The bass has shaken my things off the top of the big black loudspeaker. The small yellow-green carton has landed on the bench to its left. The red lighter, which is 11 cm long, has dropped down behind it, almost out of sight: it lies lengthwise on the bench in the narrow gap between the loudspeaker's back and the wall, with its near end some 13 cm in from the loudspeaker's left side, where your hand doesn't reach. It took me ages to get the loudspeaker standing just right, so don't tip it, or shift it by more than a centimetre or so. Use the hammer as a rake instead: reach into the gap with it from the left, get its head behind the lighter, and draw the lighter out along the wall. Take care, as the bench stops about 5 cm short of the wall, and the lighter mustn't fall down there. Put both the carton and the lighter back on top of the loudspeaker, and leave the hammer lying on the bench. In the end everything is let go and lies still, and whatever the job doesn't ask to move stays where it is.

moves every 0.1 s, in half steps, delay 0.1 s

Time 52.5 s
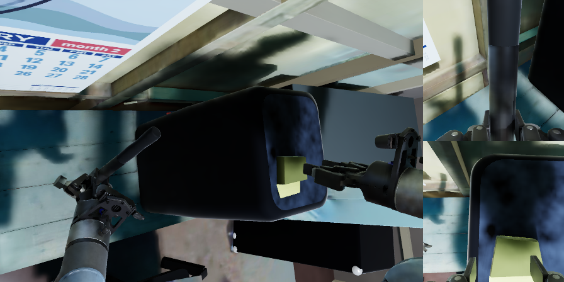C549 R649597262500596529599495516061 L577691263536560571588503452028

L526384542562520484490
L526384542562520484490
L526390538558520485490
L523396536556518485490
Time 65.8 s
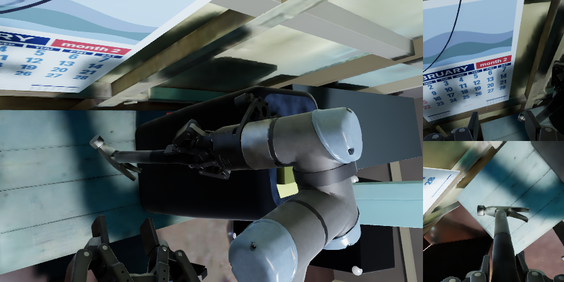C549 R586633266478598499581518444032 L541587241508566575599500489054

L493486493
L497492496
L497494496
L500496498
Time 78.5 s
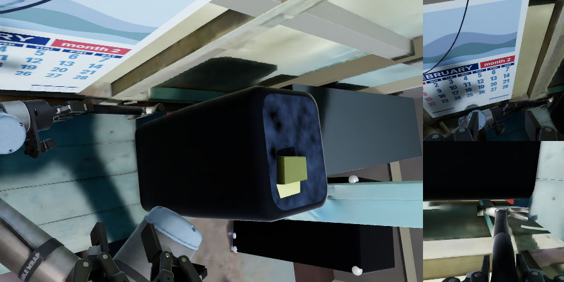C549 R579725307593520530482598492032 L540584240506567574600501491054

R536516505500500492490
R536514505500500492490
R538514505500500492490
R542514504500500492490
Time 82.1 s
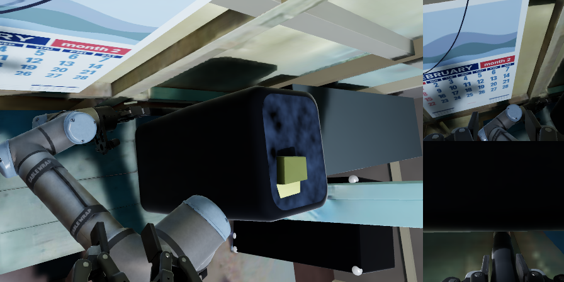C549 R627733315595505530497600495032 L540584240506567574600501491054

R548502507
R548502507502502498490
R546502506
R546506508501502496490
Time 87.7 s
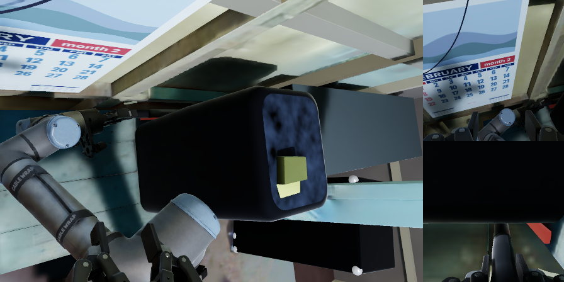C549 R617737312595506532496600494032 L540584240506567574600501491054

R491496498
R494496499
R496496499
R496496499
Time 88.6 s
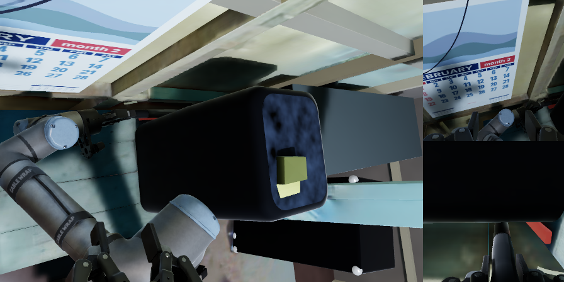C549 R616736312595506532496600494032 L540584240506567574600501491054

hold
R489500498
R478500494
R468500492
R470500491
R466502490500498500490
R463504489
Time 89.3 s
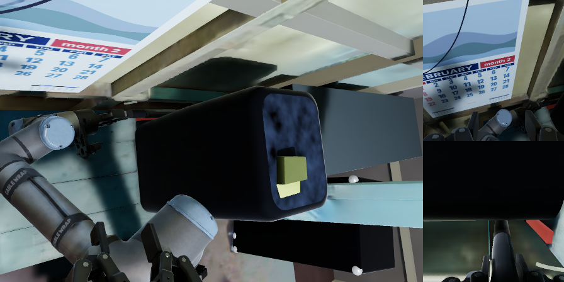C549 R613736311595506532495600495032 L540584240506567574600501491054

R461504487500496500490
R457504486
R456504484500496500490
R456504482
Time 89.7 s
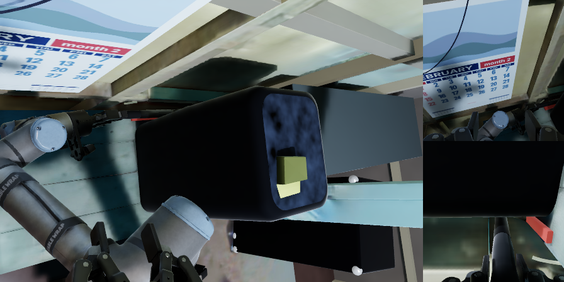C549 R608736310594506533495600495032 L540584240506567574600501491054

R465504486
R464504484500496500490
R464504484500494500490
R460504483500494498490
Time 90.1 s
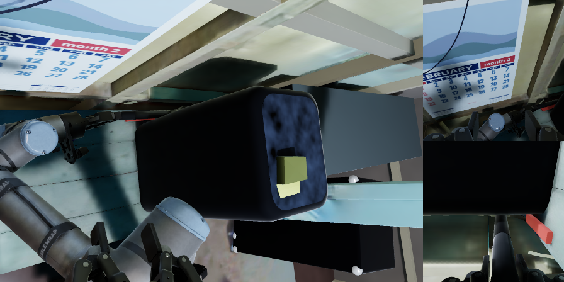C549 R603736308594506534495600495032 L540584240506567574600501491054

R458504482500492498490
R457500480500492500490
R457500480500492500490
R464500482500494500490
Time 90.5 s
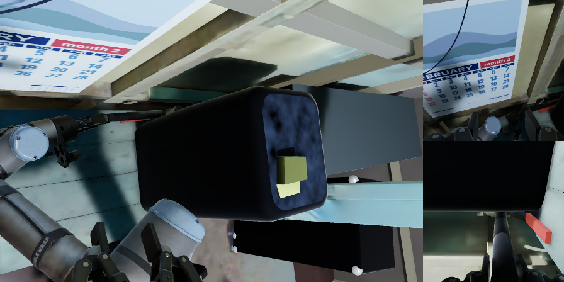C549 R598736306593506537496600495032 L540584240506567574600501491054

R464500482
R464502482500496500490
R462500481500496500490
R458500482500494500490
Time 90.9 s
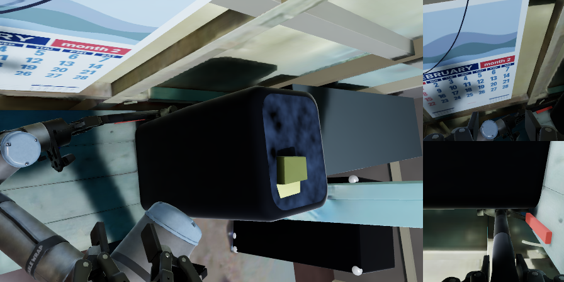C549 R594736304592506539495600495032 L540584240506567574600501491054

R457500480
R455500480
R464502482500496500490
R464502482
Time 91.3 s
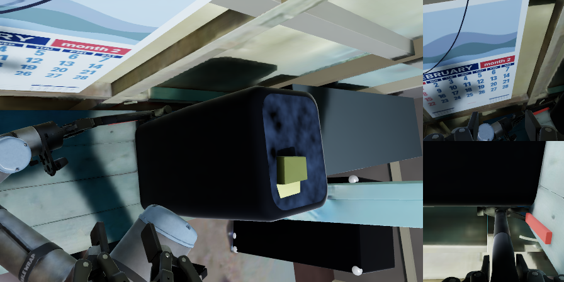C549 R588736302591506541496600494032 L540584240506567574600501491054

R462502483500496500490
R460502481500496498490
R457502480500494498490
R457502480
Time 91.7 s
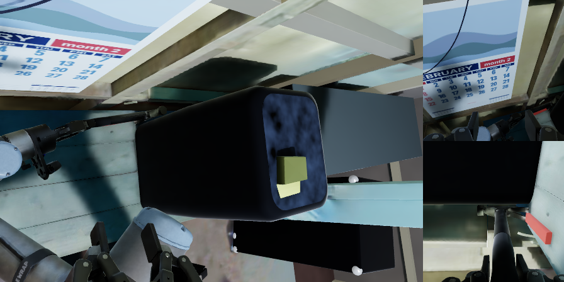C549 R584736300590506542495600494032 L540584240506567574600501491054

R457502480498494498490
R464504482
R464504484
R466504484
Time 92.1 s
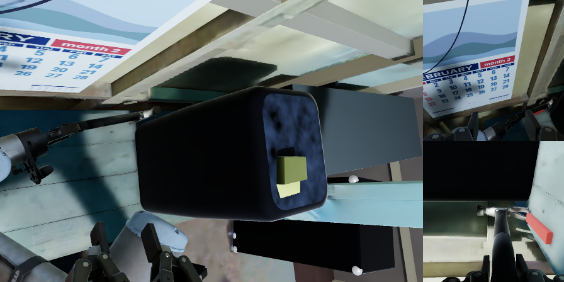C549 R578736297589506545496600494032 L540584240506567574600501491054

R464502484500498500490
R466504484
R468504484
R471504485500498500490
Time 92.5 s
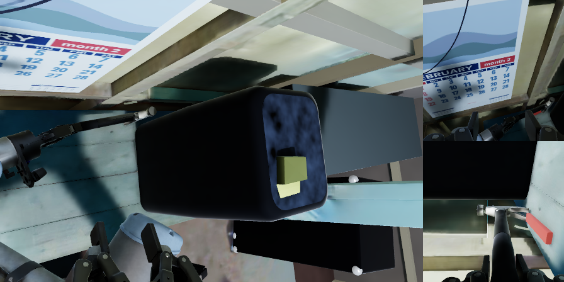C549 R574736295589507545496600494032 L540584240506567574600501491054

R473504487
R475504488
R478504490
R480504492500498498490
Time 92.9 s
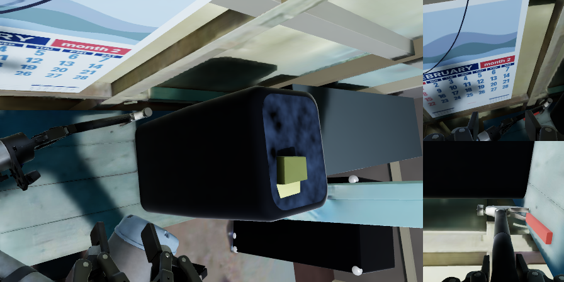C549 R571736294589507546496600494032 L540584240506567574600501491054

R484504493
R486504492
R489504494
R489504494
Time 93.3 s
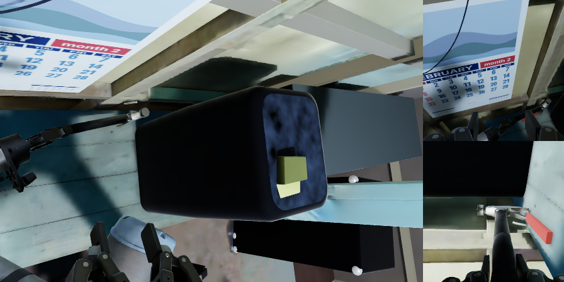C549 R569736293588506546496600494032 L540584240506567574600501491054

R489504494
R491504494
R491502496
R493502495
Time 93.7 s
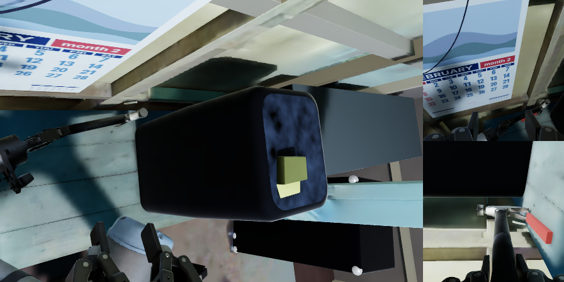C549 R567736292588506547496600494032 L540584240506567574600501491054

R493504495
R493504495
R493504495
R493504497
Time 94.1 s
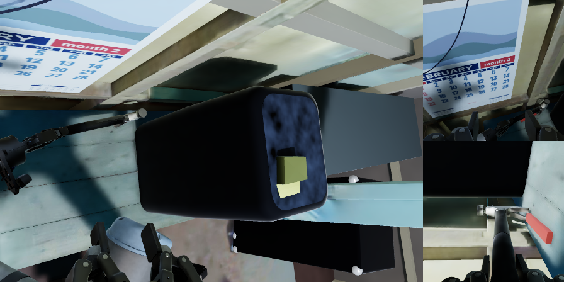C549 R566736292588506547496600494032 L540584240506567574600501491054

R493504497
R493504497
R493504497
R493504495500498500490
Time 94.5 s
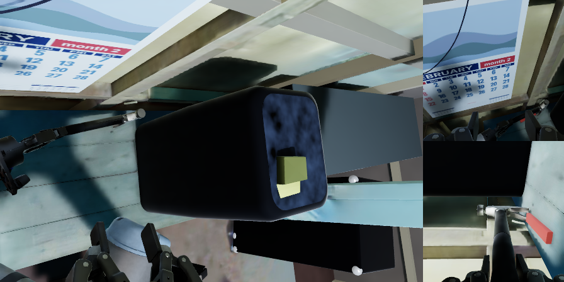C549 R565736291588506547496600494032 L540584240506567574600501491054

R493504495
R495504497
R497502496
hold
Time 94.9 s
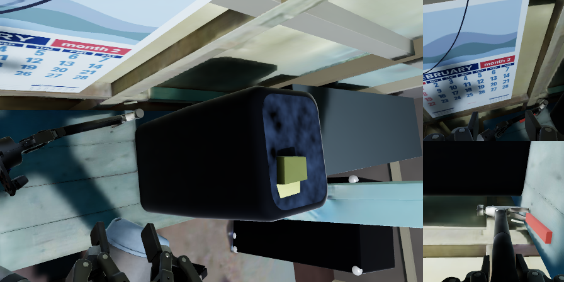C549 R564736291588506547496600494032 L540584240506567574600501491054

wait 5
R507490503497506505490
R513480504496512509490
R512480490491520508490
R512482477489526506490
R510488466489530504490
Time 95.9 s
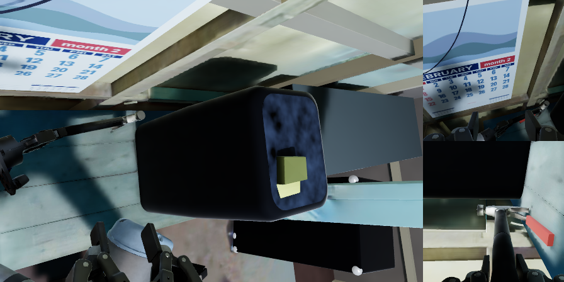C549 R565735291589509544494599492032 L540584240506567574600501491054

R506492468490526502490
R503498465490526500490
R501504461489526498490
R500508455489526496490
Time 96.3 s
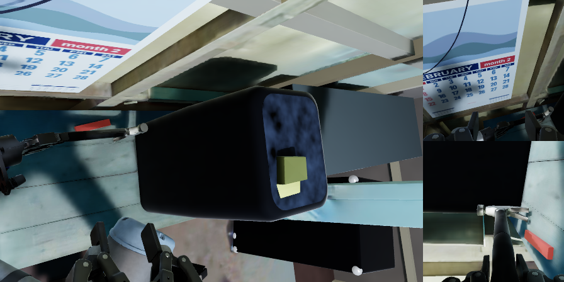C549 R566733287594512533491599489032 L540584240506567574600501491054

R499510453489528494490
R499508462491522496490
R498508460491522496490
R498508460489524496490
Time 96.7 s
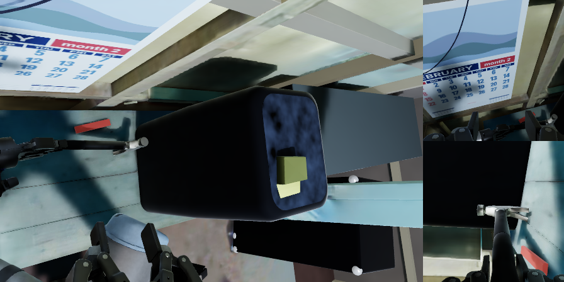C549 R565734281597512522491599485032 L540584240506567574600501491054

R500510455489526494490
R499510451487526494490
R498510460489522496490
R498512460483524495490
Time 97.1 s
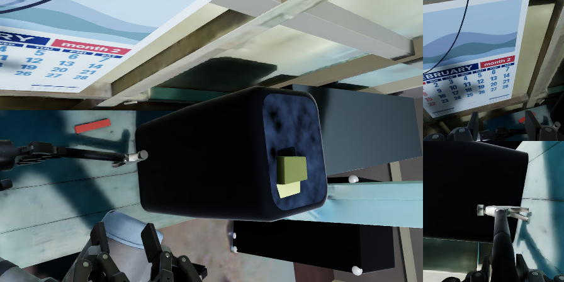C549 R565735276599511512491598482032 L540584240506567574600501491054

R498516460477524496490
R500514469479520496490
R501518485469512498490
R500522502459504500490
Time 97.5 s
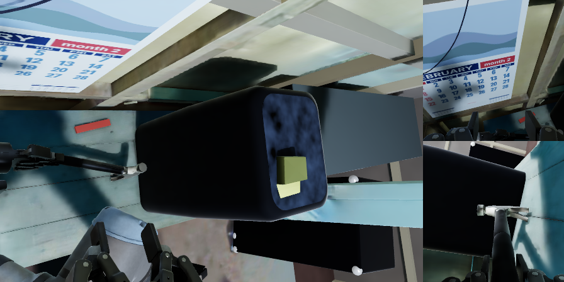C549 R565736272599510503491596475032 L540584240506567574600501491054

R501524514449498501490
R499524518443492501490
R498524523439490501490
R498524523437488502490
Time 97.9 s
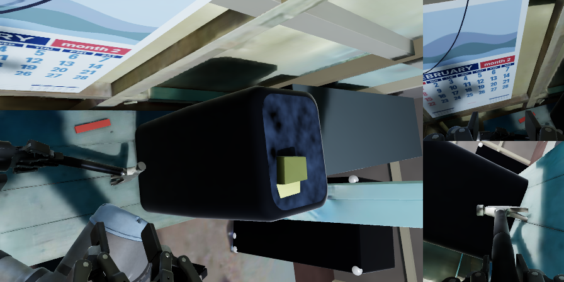C549 R565738273599510501491590457032 L540584240506567574600501491054

R498524523437488502490
R498526523437488502490
R498528523437488502490
R498530523437488502490
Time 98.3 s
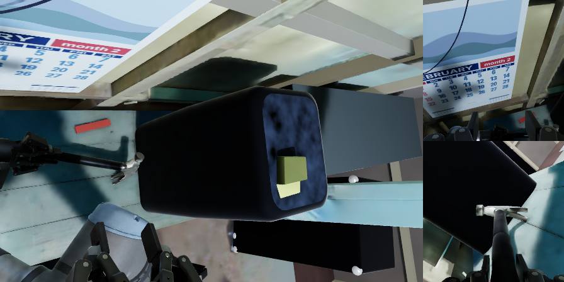C549 R564741275599512503493575435032 L540584240506567574600501491054

R498530523437490502490
R498530521439490501490
R499526516451494501490
R499524515455494500490
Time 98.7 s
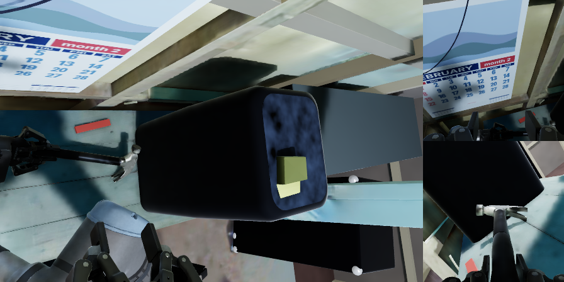C549 R564744278599514505496556417032 L540584240506567574600501491054

R498522513458494502490
R498522513460494502490
R500518510468496502490
R500518508472496501490
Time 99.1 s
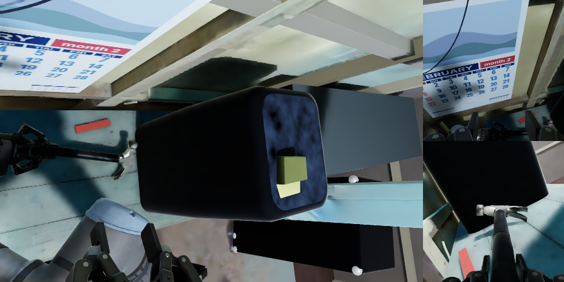C549 R564746279599515505498540408032 L540584240506567574600501491054

R500518508474498501490
R499518506474498501490
R499518506474498501490
R501518504476498501490
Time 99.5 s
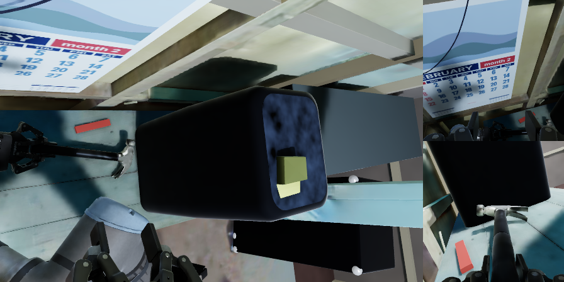C549 R563748280599516504500528404031 L540584240506567574600501491054

R501518504478498500490
R500516502480498500490
R500516502482498499490
R500514502484498499490
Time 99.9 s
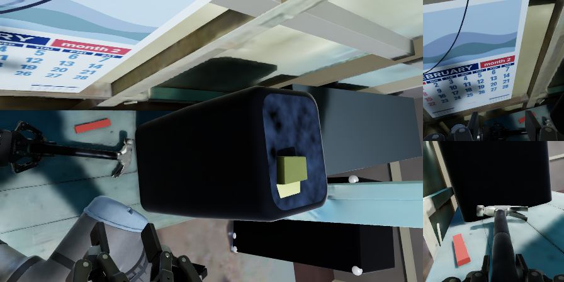C549 R563749280599517504501520402031 L540584240506567574600501491054

R500514502484498501490
R500512502484498501490
R501512504484498501490
R500512502486498501490
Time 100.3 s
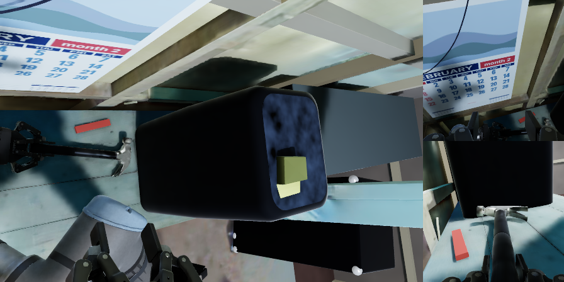C549 R563750281598517504502513401031 L540584240506567574600501491054

R500512502488500500490
R500512502488500500490
R500512502488500500490
R500512502488500500490
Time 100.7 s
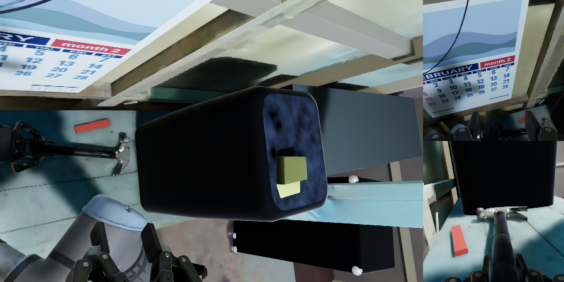C549 R563751281598518504503507400031 L540584240506567574600501491054

R500512502488498500490
R500512502488498500490
R502510502492500500490
R502508502
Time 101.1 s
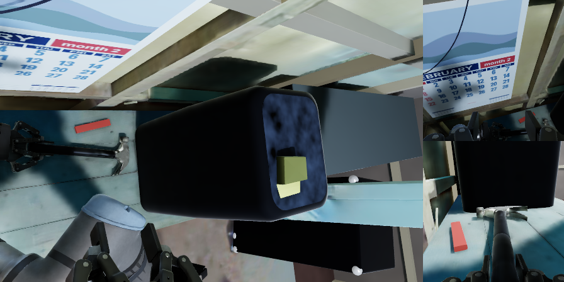C549 R563752281598518504503503400031 L540584240506567574600501491054

R502506502
R502504502
R502504502
R502504500
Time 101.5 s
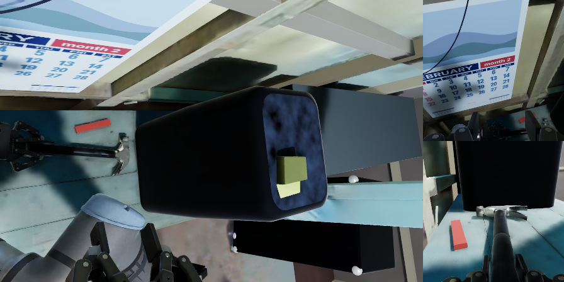C549 R563752281598518503503501400031 L540584240506567574600501491054

hold
hold
hold
R500500500500500500520
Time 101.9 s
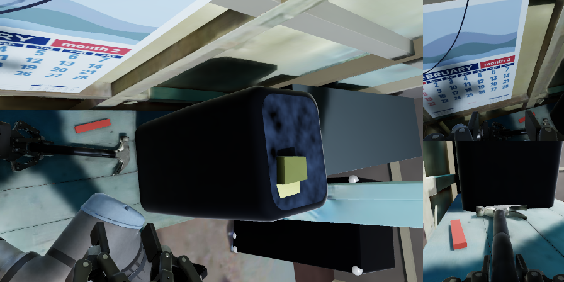C549 R563753281598518503503501400031 L540584240506567574600501491054

R500500500500500500520
R500500500500498500520
R500500500500498500520
R500500500500498500516
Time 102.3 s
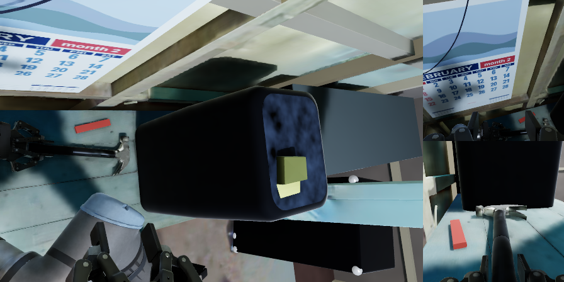C549 R563753281598518503503500400042 L540584240506567574600501491054

hold
hold
R496496501
R498496500
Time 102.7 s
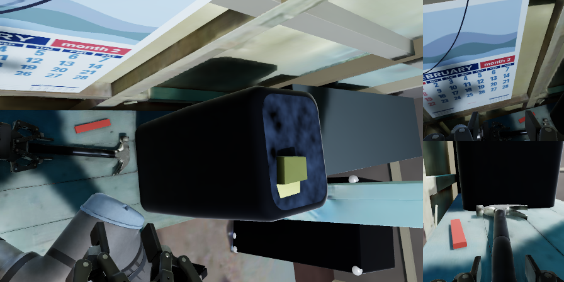C549 R563753281598517504504500400050 L540584240506567574600501491054

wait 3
R502484502
R507466503
R518444509500496510500
R530426517497490519500
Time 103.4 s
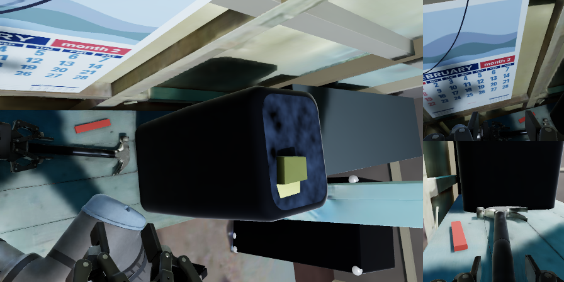C549 R563750281598518504504500400050 L540584240506567574600501491054

R544420526497482529500
R553418533495476538500
R551430531497476535500
R546442530496478533500
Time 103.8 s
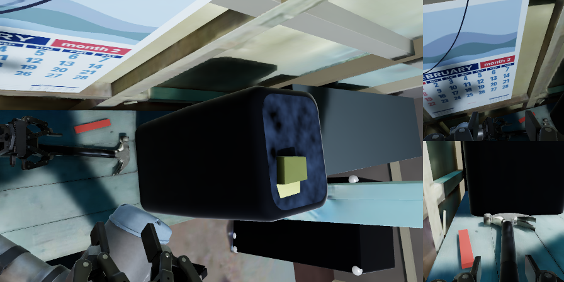C549 R567742284595528510510500401050 L540584240506567574600501491054

R534462520498484523500
R523476514499490515500
R514488508500496508500
R509494504
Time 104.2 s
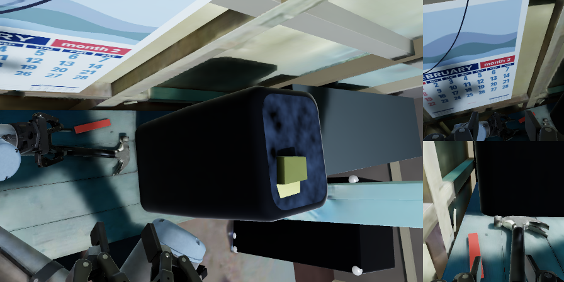C549 R571736287591539516518500402050 L540584240506567574600501491054

R504498501
hold
hold
hold
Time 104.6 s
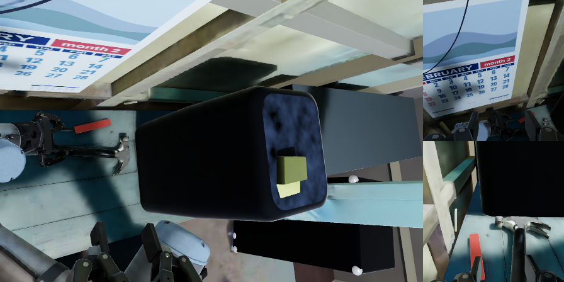C549 R572735287590540517518500402050 L540584240506567574600501491054

hold
R503506504498498500500
R510518512497496505500
R523534524496492509500
R536550538494488513500
R550562550493484518500
R562568559492480522500
